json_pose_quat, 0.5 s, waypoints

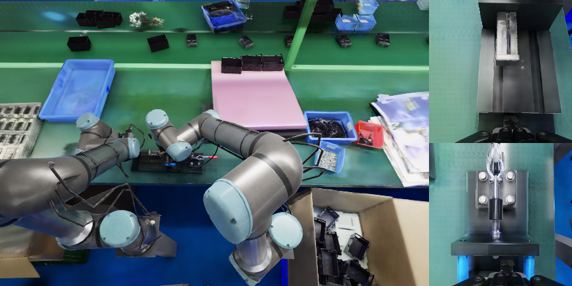R 329 159 90, -1 -1 -100, -100 1 1, 0. L 357 342 46, -1 -33 -94, -100 1 1, 0. Camera -122 -46 1039, 49 1 -87, 1 -100 0
{"right": {"position": [0.329, 0.159, 0.090], "rotation": [0.004, 0.702, -0.712, 0.000], "gripper": 0.000}, "left": {"position": [0.357, 0.342, 0.046], "rotation": [0.122, 0.695, -0.700, 0.115], "gripper": 0.000}}

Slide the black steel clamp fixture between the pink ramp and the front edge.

{"right": {"position": [0.329, 0.148, 0.084], "rotation": [0.003, 0.703, -0.712, 0.000]}, "left": {"position": [0.355, 0.336, 0.041], "rotation": [0.124, 0.690, -0.702, 0.124]}}
